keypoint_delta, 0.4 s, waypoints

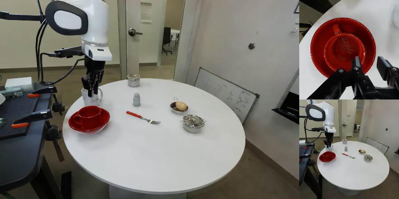R -225 290 548, -19 98 -2, 19 5 98, 32. Camera 440, 3 49 87, 100 -5 0

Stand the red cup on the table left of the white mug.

R494583498505500503504500494
